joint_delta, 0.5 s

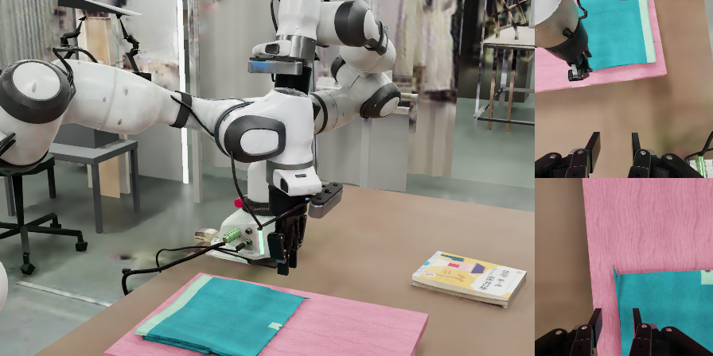R joints -66 -52 117 -86 49 108 43, 239 128 168, 0 -1 -100, 5 -100 1, 38. L joints 69 89 -147 -158 38 88 -4, 151 297 368, 1 -31 -95, -100 5 -3, 38. Camera 819 -1105 776, -43 85 -30, 89 45 0

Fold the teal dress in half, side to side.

R489475539474521555477500 L498500500500500500500501
